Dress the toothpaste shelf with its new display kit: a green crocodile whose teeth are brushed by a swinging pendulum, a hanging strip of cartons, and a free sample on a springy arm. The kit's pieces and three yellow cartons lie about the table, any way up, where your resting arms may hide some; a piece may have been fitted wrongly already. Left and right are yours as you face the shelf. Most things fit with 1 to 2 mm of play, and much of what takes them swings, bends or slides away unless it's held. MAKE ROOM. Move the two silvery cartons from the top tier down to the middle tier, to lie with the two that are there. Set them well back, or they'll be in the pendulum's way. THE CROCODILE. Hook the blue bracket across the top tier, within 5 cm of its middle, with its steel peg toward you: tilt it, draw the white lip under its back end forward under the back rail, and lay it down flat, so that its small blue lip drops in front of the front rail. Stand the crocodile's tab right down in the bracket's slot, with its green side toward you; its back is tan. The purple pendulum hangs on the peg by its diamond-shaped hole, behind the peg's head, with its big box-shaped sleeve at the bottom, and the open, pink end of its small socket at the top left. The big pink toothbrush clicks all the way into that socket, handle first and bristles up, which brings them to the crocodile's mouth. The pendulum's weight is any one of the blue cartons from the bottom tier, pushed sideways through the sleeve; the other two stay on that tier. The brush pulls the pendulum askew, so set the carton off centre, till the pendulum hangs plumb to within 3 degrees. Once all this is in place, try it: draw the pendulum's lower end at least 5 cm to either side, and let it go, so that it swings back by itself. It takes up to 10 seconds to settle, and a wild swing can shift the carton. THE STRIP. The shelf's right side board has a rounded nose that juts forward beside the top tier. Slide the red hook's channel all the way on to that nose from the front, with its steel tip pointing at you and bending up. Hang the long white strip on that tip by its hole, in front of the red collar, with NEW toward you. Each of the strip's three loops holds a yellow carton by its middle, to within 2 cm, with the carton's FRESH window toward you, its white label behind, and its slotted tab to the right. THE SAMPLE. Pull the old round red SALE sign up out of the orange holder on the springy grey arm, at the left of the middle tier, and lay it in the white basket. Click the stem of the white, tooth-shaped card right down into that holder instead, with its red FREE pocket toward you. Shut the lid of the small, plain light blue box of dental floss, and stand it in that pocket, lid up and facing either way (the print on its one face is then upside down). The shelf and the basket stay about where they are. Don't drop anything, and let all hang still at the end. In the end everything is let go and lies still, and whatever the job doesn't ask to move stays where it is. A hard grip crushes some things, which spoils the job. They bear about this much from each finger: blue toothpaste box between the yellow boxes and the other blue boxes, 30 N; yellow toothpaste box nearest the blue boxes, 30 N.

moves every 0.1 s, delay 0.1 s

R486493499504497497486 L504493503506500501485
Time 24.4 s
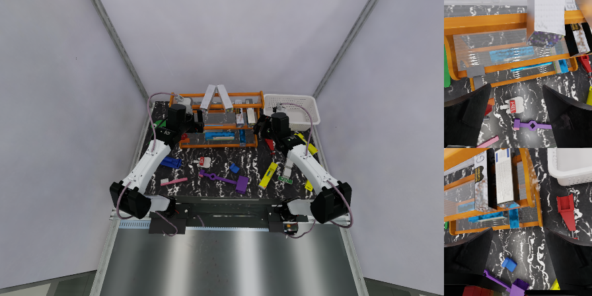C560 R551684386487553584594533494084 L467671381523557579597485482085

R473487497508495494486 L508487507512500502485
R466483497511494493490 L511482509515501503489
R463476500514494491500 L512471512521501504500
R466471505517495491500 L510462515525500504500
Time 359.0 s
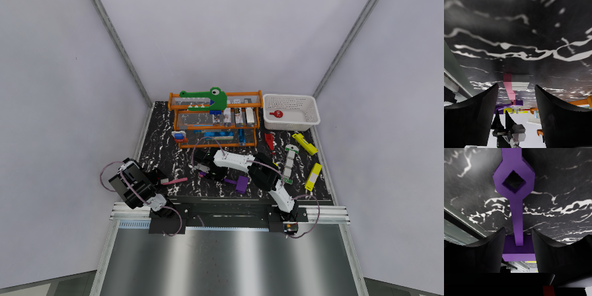C560 R502738331508600500531497595044 L417738328532595506477502597060

R499495500
R499495499
R499496500
R498496500
R498496500
R498496500
R498496500
R498496500
R498496500
R499496500
R499497501
hold
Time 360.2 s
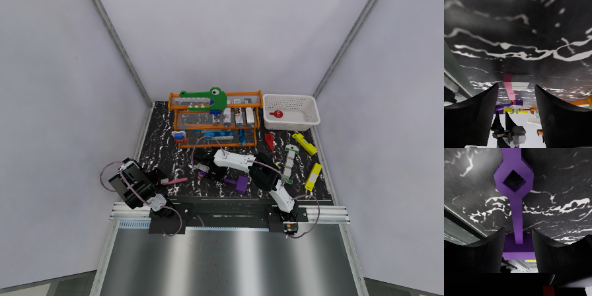C560 R501737331507600500531497595044 L417738328532595506477502597060

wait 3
R499504499
R497507499501499501500
R497510499
R498514499
R499516498
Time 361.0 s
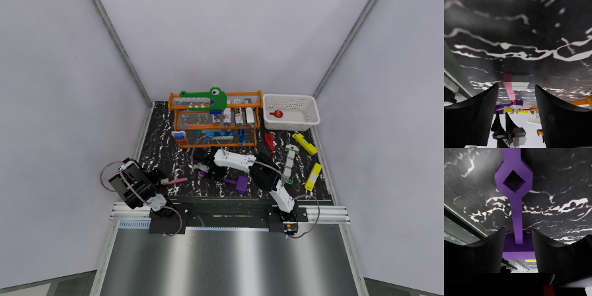C560 R501737332506600501531497595044 L417738328532595506477502597060

R502519496
R503519496
R505520495499500497500
R505520496498500497500
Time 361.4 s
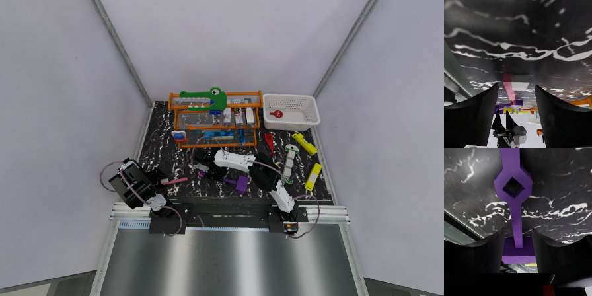C560 R500738332505600502531497595044 L417738328532595506477502597060

R506521495498500497500
R506521495498500497500
R507520495498500496500
R506518495498500496500
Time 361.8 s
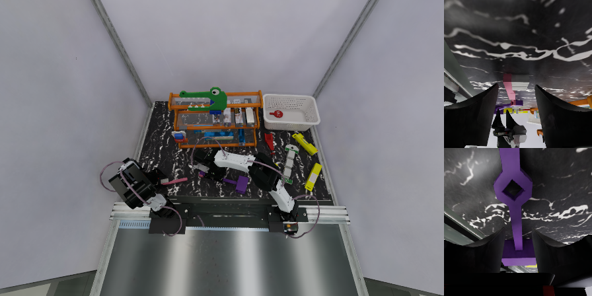C560 R500739332504600502531497595044 L417738328532595506477502597060

R506517495498500496500
R506517495498500496500
R506517495498500496500
R506517495498500496500
R506517495498500496500
R505515496498500497500
R503510497
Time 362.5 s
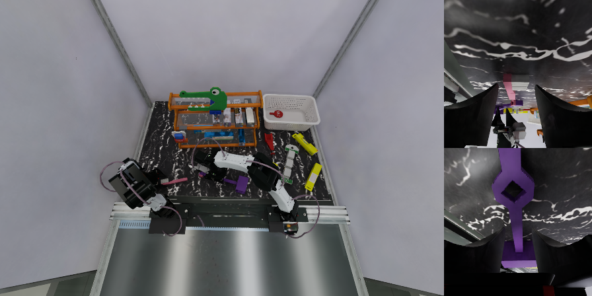C560 R501742331506600501531497595044 L417738328532595506477502597060

R501504499
hold
R499499500501500500460 L500500500500500500460
R500499500500500500460 L500500500500500500460
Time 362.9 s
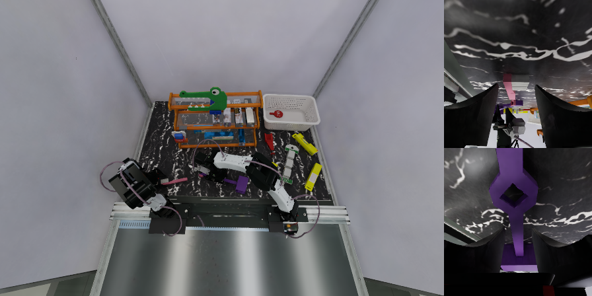C560 R501744331507600500531497595037 L417738328532595506477502597055

R500499499500500500470 L500499500500500500460
R500499499500500500485 L500499500500500500466
R500499499500500500485 L500500500500500500466
R500499499500500500485 L500500500500500500466
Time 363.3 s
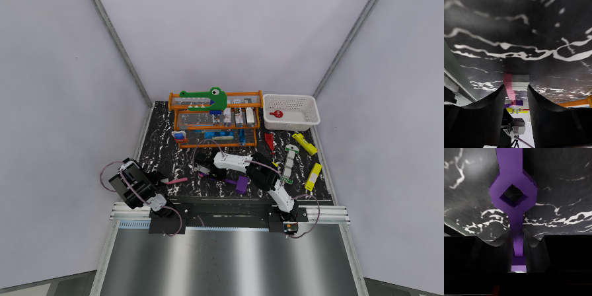C560 R501744331507600501531497595016 L417738328532595506477502597035

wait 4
R500484500501502501490
R500469502503503502490
R500466502503504502490
R497460506508509506490
R494456511513513510490
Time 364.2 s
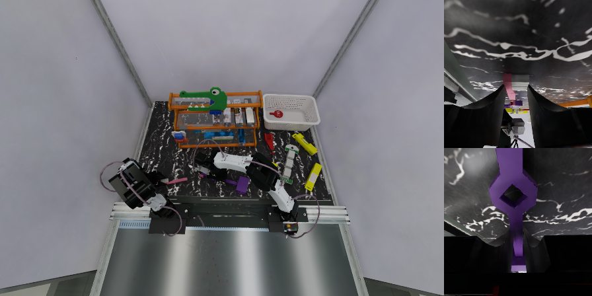C560 R502743330509600500533497594016 L417738328532595506477502597035

R491454515517517513490
R492456516519519514490
R494465515518518512490 L502485501502501500490
R494471515517517511490 L504470502503501500490
